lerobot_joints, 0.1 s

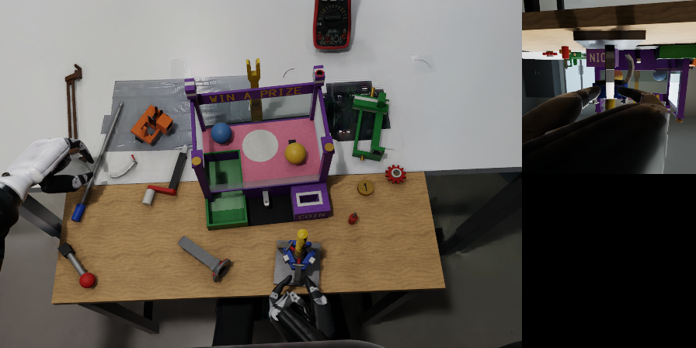R joints -30 -33 88 -34 -149 0 51, 309 -50 68, 96 -13 -25, 13 99 1, 21, tips -6 90 168, -6 136 176, -16 97 119, -34 98 119, -51 98 109. L joints -38 50 -19 17 17 1 -29, 524 316 71, 14 -50 -85, 99 1 16, 17, tips -13 98 168, -14 142 176, 1 103 122, 22 107 121, 38 110 118. Camera 149 -7 872, 40 1 -92, -3 -100 -3
{"right_j1.pos": -30.4, "right_j2.pos": -32.8, "right_j3.pos": 88.1, "right_j4.pos": -33.8, "right_j5.pos": -148.8, "right_j6.pos": 0.1, "right_j7.pos": 51.2, "right_grip.pos": 22, "right_thumb_x.pos": -5.7, "right_thumb_y.pos": 89.5, "right_thumb_z.pos": 167.8, "right_index_x.pos": -5.8, "right_index_y.pos": 135.6, "right_index_z.pos": 176.3, "right_middle_x.pos": -16.3, "right_middle_y.pos": 96.5, "right_middle_z.pos": 119.3, "right_ring_x.pos": -33.9, "right_ring_y.pos": 97.6, "right_ring_z.pos": 119.1, "right_little_x.pos": -50.8, "right_little_y.pos": 97.8, "right_little_z.pos": 108.7, "left_j1.pos": -37.5, "left_j2.pos": 50.2, "left_j3.pos": -19.2, "left_j4.pos": 16.9, "left_j5.pos": 16.8, "left_j6.pos": 1.4, "left_j7.pos": -28.9, "left_grip.pos": 18, "left_thumb_x.pos": -13.3, "left_thumb_y.pos": 97.5, "left_thumb_z.pos": 168.5, "left_index_x.pos": -14.4, "left_index_y.pos": 141.7, "left_index_z.pos": 175.8, "left_middle_x.pos": 1.1, "left_middle_y.pos": 103.1, "left_middle_z.pos": 121.6, "left_ring_x.pos": 21.8, "left_ring_y.pos": 106.8, "left_ring_z.pos": 120.8, "left_little_x.pos": 37.6, "left_little_y.pos": 109.9, "left_little_z.pos": 117.7}

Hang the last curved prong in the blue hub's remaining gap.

{"right_j1.pos": -31.0, "right_j2.pos": -32.4, "right_j3.pos": 87.9, "right_j4.pos": -39.4, "right_j5.pos": -148.2, "right_j6.pos": -4.9, "right_j7.pos": 54.3, "right_grip.pos": 28, "right_thumb_x.pos": -5.7, "right_thumb_y.pos": 90.0, "right_thumb_z.pos": 167.7, "right_index_x.pos": -5.8, "right_index_y.pos": 135.0, "right_index_z.pos": 176.1, "right_middle_x.pos": -16.3, "right_middle_y.pos": 96.6, "right_middle_z.pos": 119.3, "right_ring_x.pos": -33.9, "right_ring_y.pos": 97.6, "right_ring_z.pos": 119.0, "right_little_x.pos": -50.8, "right_little_y.pos": 97.8, "right_little_z.pos": 108.7, "left_j1.pos": -37.5, "left_j2.pos": 50.2, "left_j3.pos": -19.2, "left_j4.pos": 16.9, "left_j5.pos": 16.8, "left_j6.pos": 1.4, "left_j7.pos": -28.9, "left_grip.pos": 22, "left_thumb_x.pos": -13.2, "left_thumb_y.pos": 98.4, "left_thumb_z.pos": 168.2, "left_index_x.pos": -14.4, "left_index_y.pos": 141.5, "left_index_z.pos": 175.8, "left_middle_x.pos": 1.1, "left_middle_y.pos": 103.1, "left_middle_z.pos": 121.5, "left_ring_x.pos": 21.8, "left_ring_y.pos": 106.8, "left_ring_z.pos": 120.8, "left_little_x.pos": 37.6, "left_little_y.pos": 109.9, "left_little_z.pos": 117.7}
